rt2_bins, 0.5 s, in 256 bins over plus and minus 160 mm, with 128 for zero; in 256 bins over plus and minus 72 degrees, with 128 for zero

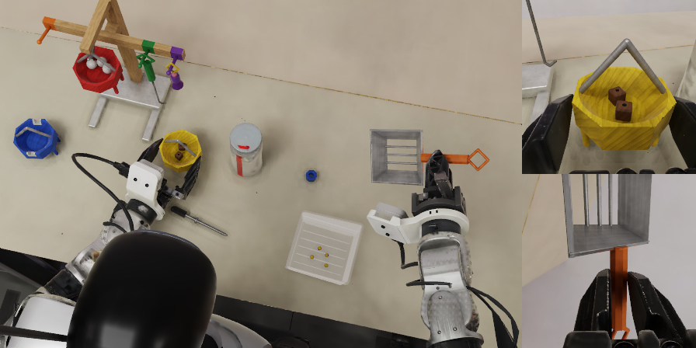R 334 -274 221, 96 10 -27, 18 50 85, 12. L 324 106 50, 97 -21 -13, -22 -98 -1, 64. Camera -22 -115 992, 34 8 -94, 24 -97 0

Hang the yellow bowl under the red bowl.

0 128 128 128 128 128 128 255 121 200 167 129 128 143 184
